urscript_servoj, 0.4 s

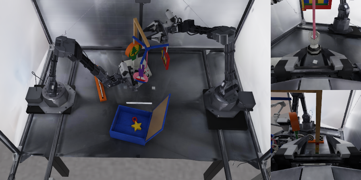R joints -57 24 7 97 78 -125, 297 -32 262, -33 94 1, 94 33 4, 50. L joints 6 20 42 -14 -55 7, 99 -31 130, 31 -94 -14, -95 -31 0, 35. Camera -742 4 1206, 57 1 -82, 3 -100 0
servoj([-0.9942, 0.4115, 0.1280, 1.7002, 1.3614, -2.1765]) # right
rq_move(33) # right
servoj([0.1041, 0.3463, 0.7315, -0.2415, -0.9603, 0.1237]) # left
rq_move(98) # left

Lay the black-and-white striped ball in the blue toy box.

rq_move(29) # right
servoj([0.1007, 0.3423, 0.7271, -0.2542, -0.9523, 0.1337]) # left
rq_move(136) # left
